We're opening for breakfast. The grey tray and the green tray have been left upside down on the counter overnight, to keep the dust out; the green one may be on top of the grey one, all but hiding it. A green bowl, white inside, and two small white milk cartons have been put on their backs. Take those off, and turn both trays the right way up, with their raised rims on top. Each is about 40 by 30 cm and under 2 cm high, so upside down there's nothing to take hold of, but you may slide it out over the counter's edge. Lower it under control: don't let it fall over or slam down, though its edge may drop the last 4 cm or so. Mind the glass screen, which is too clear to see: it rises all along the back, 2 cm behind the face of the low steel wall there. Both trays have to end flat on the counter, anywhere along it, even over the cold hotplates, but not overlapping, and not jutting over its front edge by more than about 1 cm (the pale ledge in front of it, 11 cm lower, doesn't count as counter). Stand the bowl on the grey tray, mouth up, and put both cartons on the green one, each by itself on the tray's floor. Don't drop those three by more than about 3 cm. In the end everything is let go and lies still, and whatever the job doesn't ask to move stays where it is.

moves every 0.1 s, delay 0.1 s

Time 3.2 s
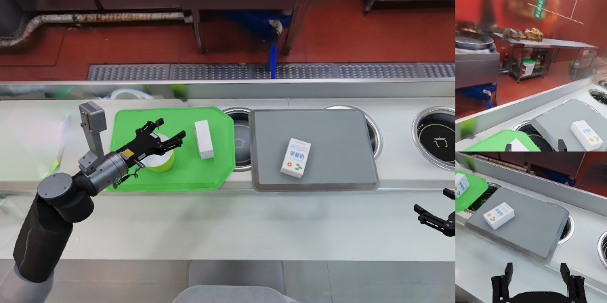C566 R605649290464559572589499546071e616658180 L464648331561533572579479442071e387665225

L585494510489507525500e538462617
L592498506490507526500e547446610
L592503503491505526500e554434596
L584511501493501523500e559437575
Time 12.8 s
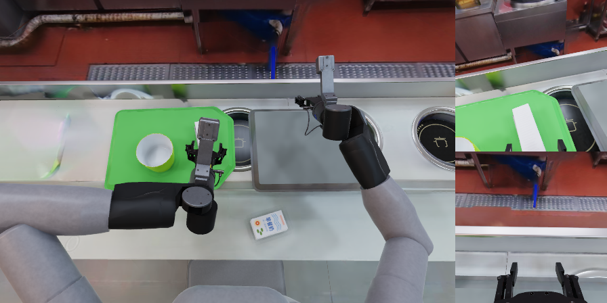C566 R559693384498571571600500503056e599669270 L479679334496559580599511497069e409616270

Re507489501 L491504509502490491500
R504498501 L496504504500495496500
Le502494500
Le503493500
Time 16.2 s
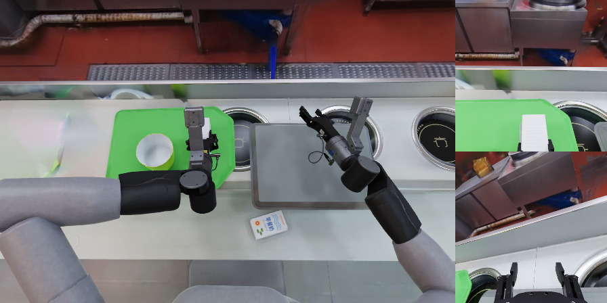C566 R557687368468535588587547513056e618673240 L476686346493558581600500508035e413614272

R502497446513499521495 L501495502
R502498440512499521500 L501495502
R503501435510499521500e500498441 L501497501
R504502432509499521500e491506436
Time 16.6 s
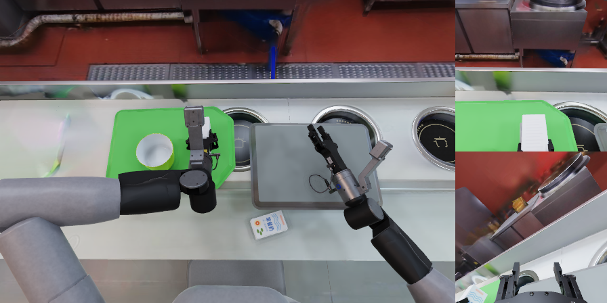C566 R557679346460497592565570531050e624668217 L476685346493558582600500508035e413614272

R507503432507501521500
R508504433505501520500
R507506433503502519500
R508509434501503518500e472492438
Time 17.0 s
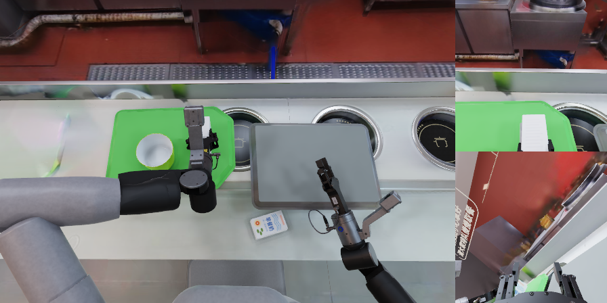C566 R558677322463474589545579541050e619669196 L476684346493557582600499508035e413613272

R508516435497503519500e468487439
R510522437493505520500
R508534448487507519500
R506544458481509519500
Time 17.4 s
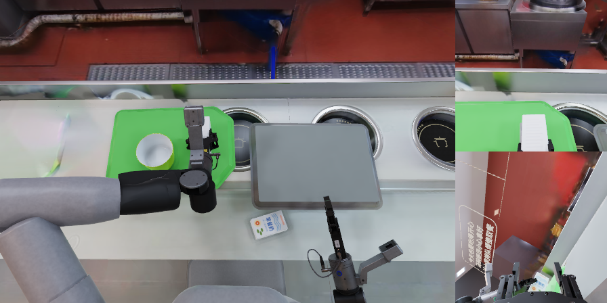C566 R561683294477467591521590538050e607664173 L476684346493557582600499508035e413613272

R503546478480509515500
R501545495480509512500
R500532507486507509500e483511492
R499519511491505507500e484515496
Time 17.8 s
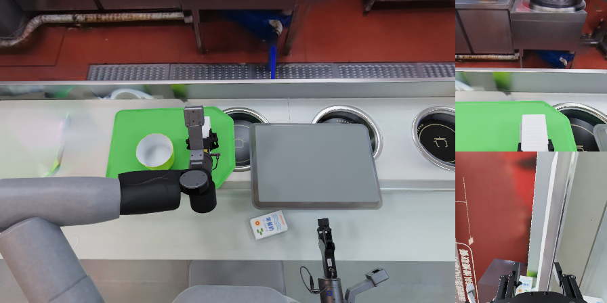C566 R562701287493490599505599510050e600661165 L476684346493557582600499508035e413613272

R500507508496503504500
R499499503
hold
hold
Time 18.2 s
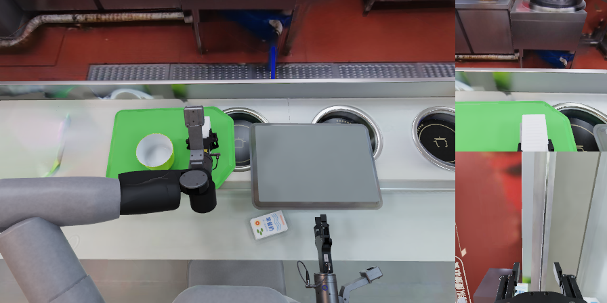C566 R562704289497495600500600505050e596665165 L476684346493557582600499508035e412613271

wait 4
R499500511 L501500497499505499490
R497500522501501500500 L502499494497510498490
R497497529502501500495 L500497489495516496490
R499498531501500500495 L501496485494521494490
R500497529501500500495 L499494480495523492490e452517453
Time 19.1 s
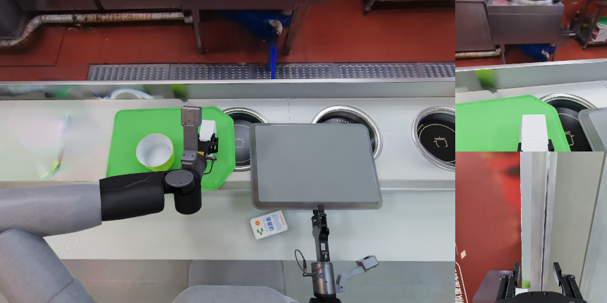C566 R561705298498495600500600505048e595672168 L479684342513562578599495488035e403614264

R500497526e495520513 L499493477496523492490e456522451
R500496515501500500474e496511506 L500494470496523491490
R501493505501500500475 L502493466497524491490
R501495500500500499464 L500495462500524492490
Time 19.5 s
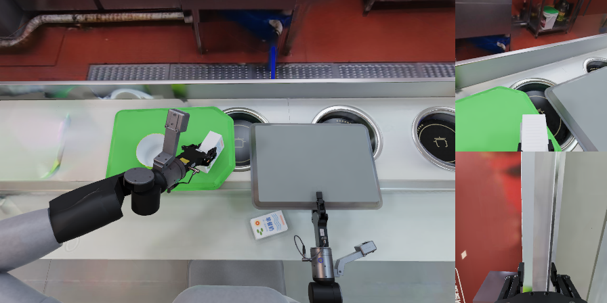C566 R561703306498494600499600506029e594678172 L481682331547563562587482453035e387620246

R501497500500500499477 L500499459502524493490
R501499500500500500490 L502507454503524494490
R501501500500500500492 L503512452504524495490e490525465
R501501499500500500492 L505524451505524497490e494523473
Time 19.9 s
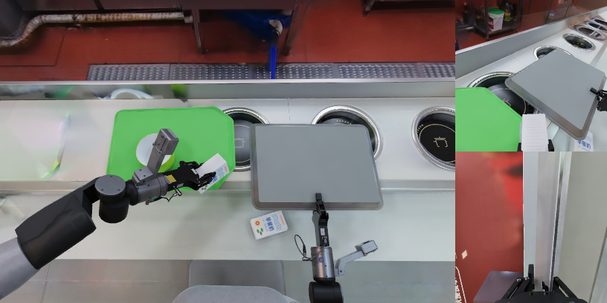C566 R561702306498494600499600506008e595678172 L483682313572555542561479423035e380627229

R501501499500500500492 L505532452507524499490
L506544455507523502490
L505552460507521504490
L506556468506519505490
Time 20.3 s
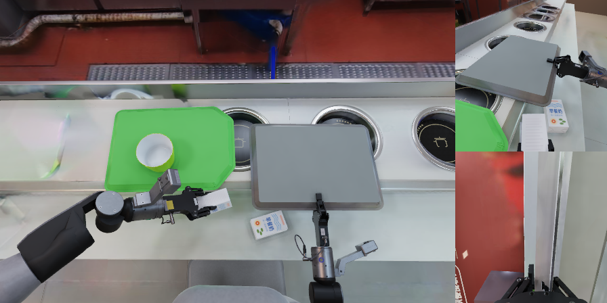C566 R561702306498494600499600506008e595678172 L485696294583552521529491405035e379633224

L506557474505517506490
L503549483502512505490e506513525
L502539490500508503490e505516520
L502528497500504500490
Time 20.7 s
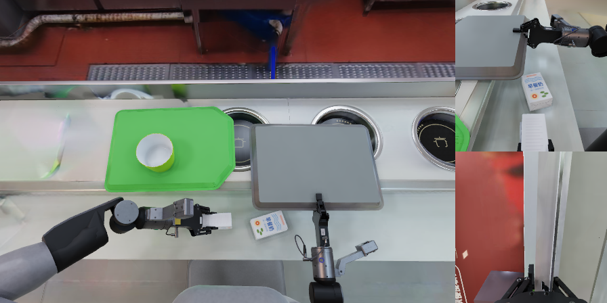C566 R561702306498494600499600506008e595677172 L486716286581558507508500400035e381636234

L501523499
L500513500499500500521
L500506498499499500521
L500501499500499500519
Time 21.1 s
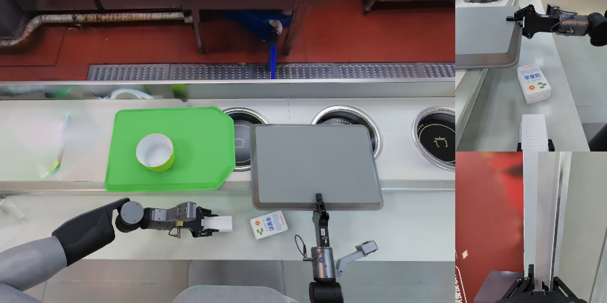C566 R561702306498494600499600506008e595677172 L487723285582557505505500400044e382639238

L500502498499500500505
L499502499
L499502499
hold
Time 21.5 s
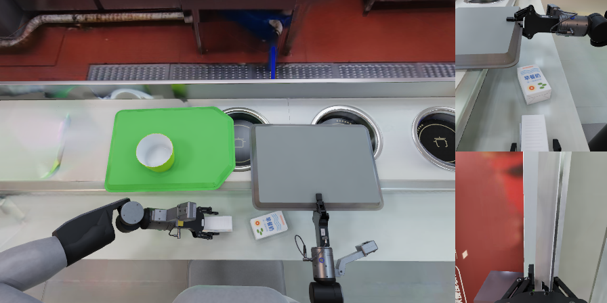C566 R561702306498494600499600506008e595677172 L487723285582557504505500400055e382639238

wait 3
R499489500504500499493 L492490499
R499477500509500499493 L484480499
R501465501510503492493 L479474501502497499500
R504457503510506486494 L478473501504494497500
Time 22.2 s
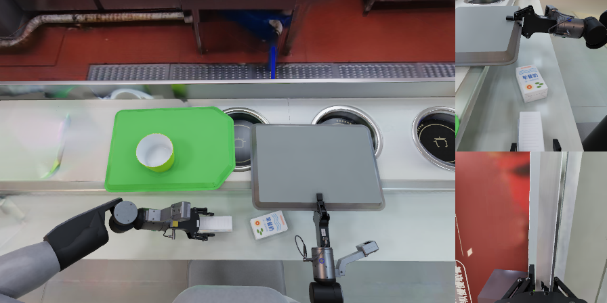C566 R561698305498489599503599511006e595678172 L483719284582557504506499400055e380638231

R506450504514509483494 L476482496507488491500
R508450505516511481494 L475491493511484485500
R511453507517514481494e481521507 L463493486508480485495
R512455507518514481494e477524509 L454488486506478486495
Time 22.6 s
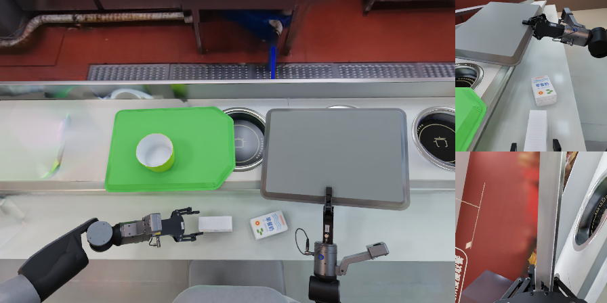C566 R564685306505476597528594522006e594679173 L475712284587545522520508402055e378637215

R514460507517516481494 L451474499502480495493
R514462506516516480494 L451465508497484503500e518479441
R513463506514516480494 L459451527498488510495e516481460
R514465506513516479494 L467454532495492515500
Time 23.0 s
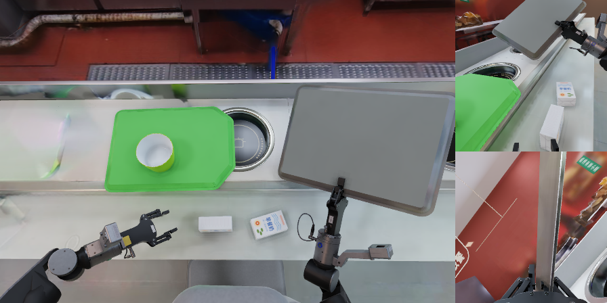C566 R570670309515452586563572529006e585689178 L453700284579539548549507413048e382632189

R514467505512517479494e468520512 L478451542495495515495
R513470504511517479494e466519512 L484452549496497516500
R512475503508517479494 L493457552497499515500
R511477503506517477494 L497462553497499513500
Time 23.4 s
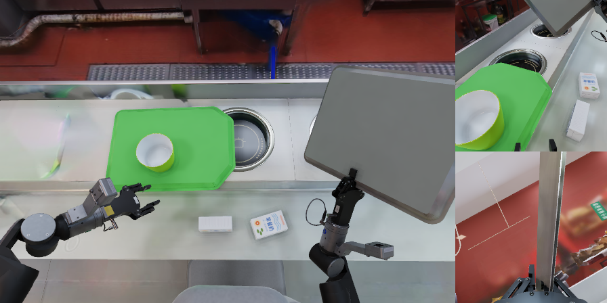C566 R574661311515438577586547521006e576696182 L445686298565558548554509416043e383632188

R509482502504516477494 L503477541498499509500
R508485502502516477494 L507487531500499506500
R505490501500516476494 L504495515
R504493499499515476494e500500500 L502496506
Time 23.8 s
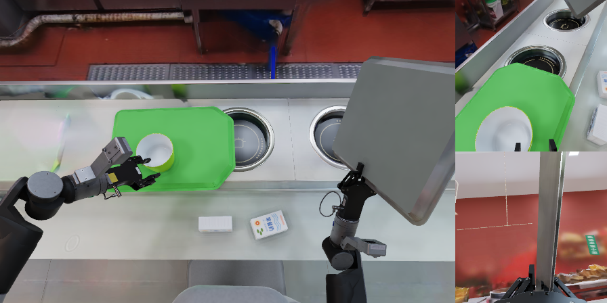C566 R577656313508432573600509497006e568699185 L445677315555569547555513417043e378635208

R503499499497514477494e507496495 L500498502
R499502498495513475494 L500498501
R497506496494512475494 L500498501
R498508495494512476494e502490485 L500498501
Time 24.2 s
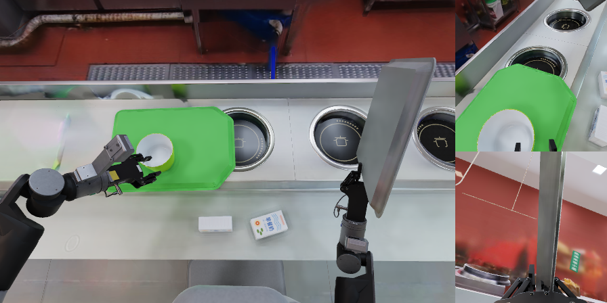C566 R577658313499437577594473479006e567698183 L445677316555569547554513417043e378635209

R497512495492512476494e508487482
R493514495491511476494
R492518494491510476494
R493520493490510477494e509482479
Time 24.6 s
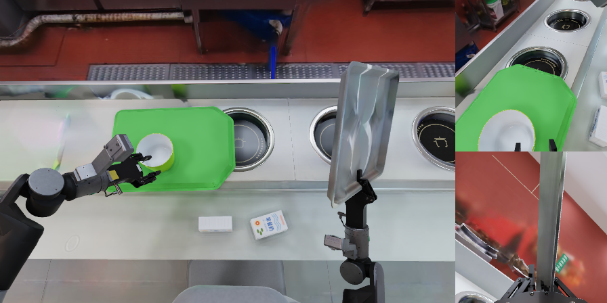C566 R575666312493450587573438471006e567693176 L445677316555569547554514417043e378635209

R493522493489510477494e516478478
R487524492489507476494
R488527492489507476494
R490529493488508477494e509480484
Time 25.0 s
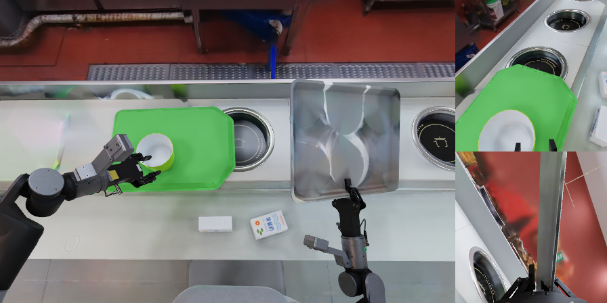C566 R572679310491470595542412477006e570686168 L445677316555569547554514417043e378635209

R490531493488508478494e515480486
R486532492488506478494
R488528494491504482494
R492522497495503486494e509496499
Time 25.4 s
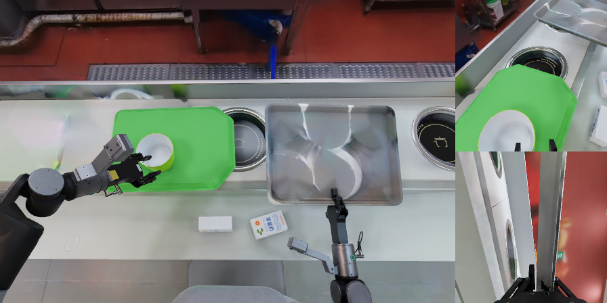C566 R569694307496492600509401492006e572679163 L445677316555569547554514417043e378635209

R497518499496502493494e515498502
R496516500495500498494
R497514501495500499494
R498512502496500499494
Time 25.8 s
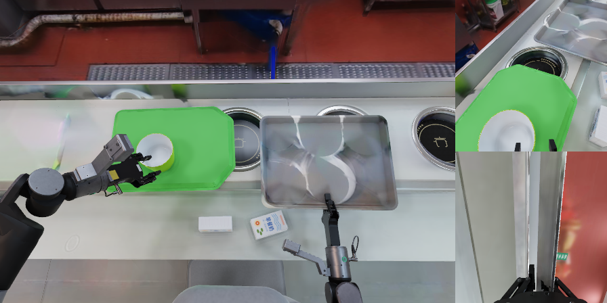C566 R568704306498501600500400501006e575678163 L445677316555569547554514417043e378635209

R499504502498499499540e510501504
R499496503501499500540e510500503
R498497502501499500539
R499498501500500500520
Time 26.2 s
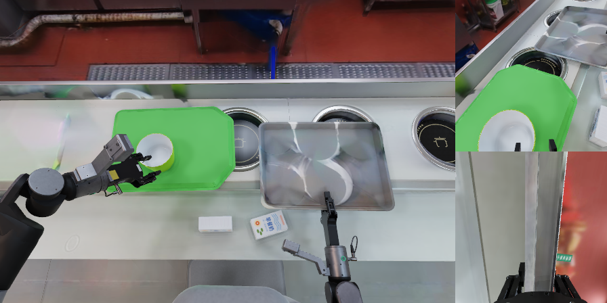C566 R568707306498504600500400504040e577678164 L445677316555569547554514417043e378635209

R499498501500500500507
R499497501
R499498501
R500498501
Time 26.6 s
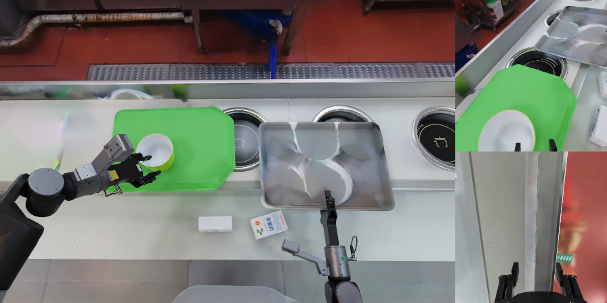C566 R568707306498504600500400504053e577678164 L445677316555569547554514417043e378635209

hold
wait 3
R500499490503500500500 L503509504
R501498480506500500500 L506517509
R502503470506500500500 L510524509500500499495
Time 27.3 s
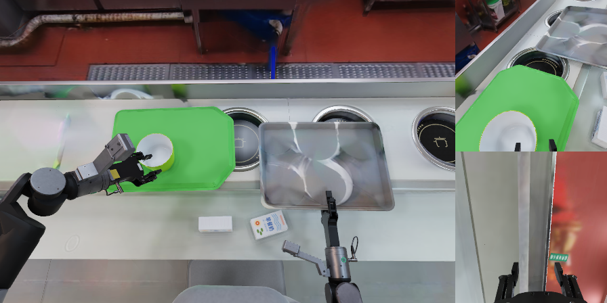C566 R568704304497499600499400499053e577677163 L446678318554569548555515417043e378635210

R502503465506501500500 L511525508500500499495
R501505468504501501500 L510524506499501500495
R501506475503500501500e507484493 L510522505
R501489487e512483495 L506515503499500499462
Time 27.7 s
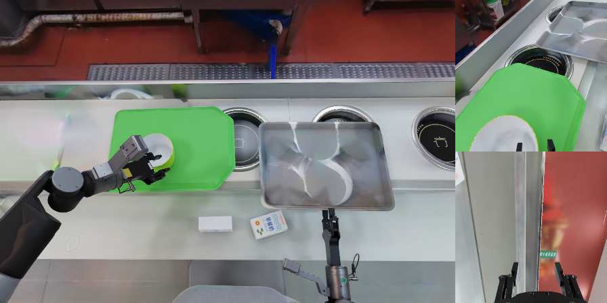C566 R568703293498489599500401489053e575670158 L450686321555568548554515417038e378636215

R499474496 L503508500499500499463
R499477510 L500503500499500500476
R499493520 L501503499499500500494
R499498527 L501503499499500500494
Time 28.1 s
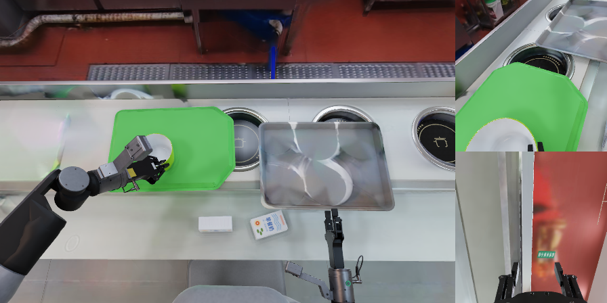C566 R568697293497490599500401490053e578666157 L451689322555568548554515417006e378636217

R499498528 L500503499499500500494
R499498529 L500503498
R499498529 L500503498
R499498527 L500503498
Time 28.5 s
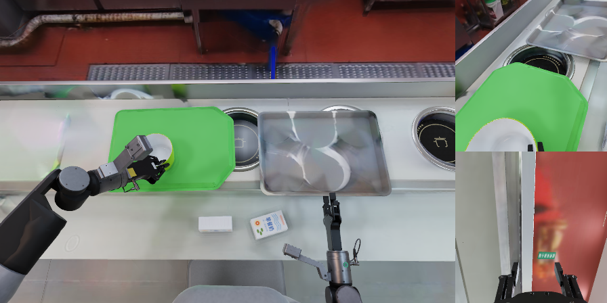C566 R568697305497490599500401490053e580676163 L451689322555568548554515417006e378636218

R499499524 L500503498
R500499514e506511512 L500497498
R500499505e506503505 L500491499
L500483500
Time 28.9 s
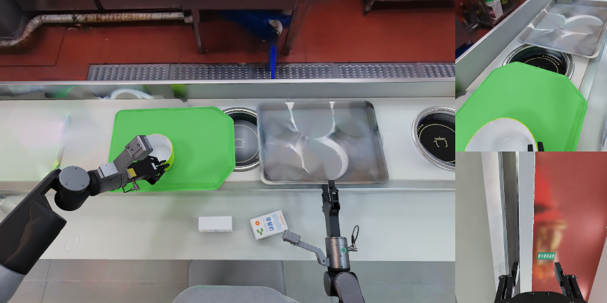C566 R568696312498489599500401489053e581683169 L451689322555569548554514417006e378636218

L500476502
L500480503
L500488504
L500494502
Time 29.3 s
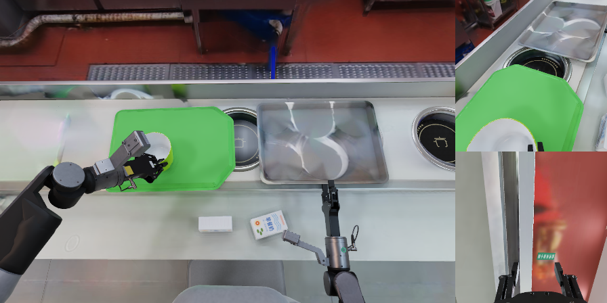C566 R567696312497489599500401489053e582683169 L451684321555570546554513417006e378636217

L500494502
L500494502
L500494503
L500495502
L500497501
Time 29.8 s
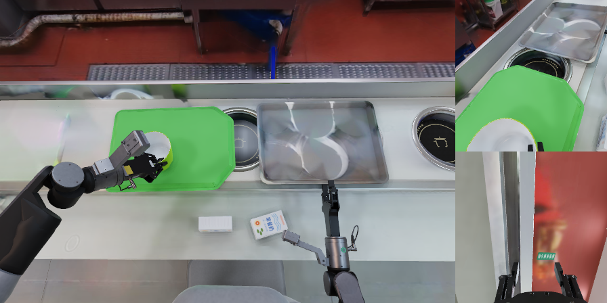C566 R567696312497489599500401489053e582683169 L451683321555569547554513417006e378636217

hold
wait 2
R505499491 L513498502499505502494
R509497482 L526497504498510505494
R523500473500500499506 L545494507497518508494
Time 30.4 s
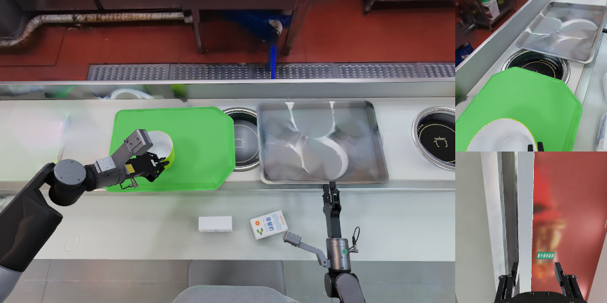C566 R569696310498488599500401488053e582680167 L454682322555571544550514415006e379635222

R536502469500500500506 L556494509496522509494
R545512466498501499510 L565494511497522508494
R546518465498501498507 L566498511497521507494e533503572
R543520467498500498508 L567502510497518505494e538508566
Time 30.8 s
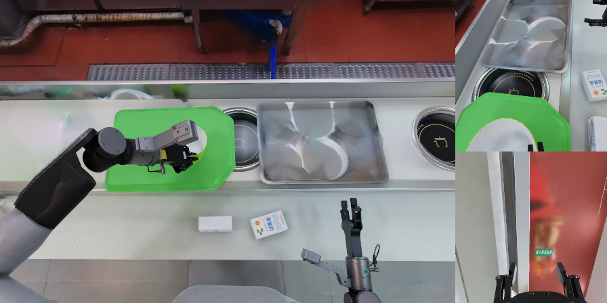C566 R583696298498487599501401487062e585669161 L476680324556579524521514403006e386635246

R539518471497500499505e510478494 L569504509497514502494
R530512479498500499505 L568508507498510501494
R521508485 L566509506499507500494
R510504493 L566510503500505497494
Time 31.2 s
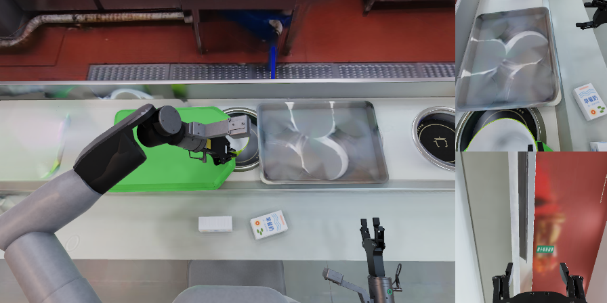C566 R596702288498488599500401488069e587662158 L503681328557581512503513401006e403637268

R503502497 L567510501500503496494e543525528
L567509499500500494495e543531523
Re493503498 L570506496500499492495
Re492504498 L566506494500498492494
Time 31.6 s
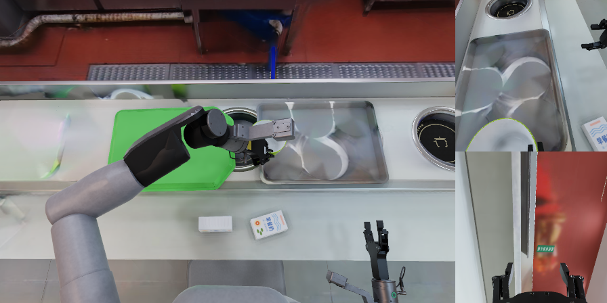C566 R598702286498488599499401488069e588661158 L527684329562578512501514401006e418644278

L565506493500498491494
L549511493500499493494
L535515493499500495495
L516519498
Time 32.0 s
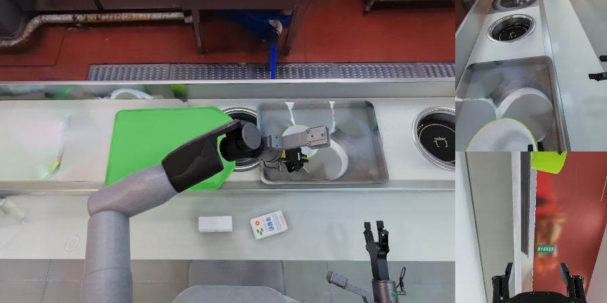C566 R598702286498489599499401489069e586662157 L552686326570570514505515401006e433654281

L505522499
Re492504498 L500517500500500500519
Re492505498 L499509499500500501519
L499504500500500501515
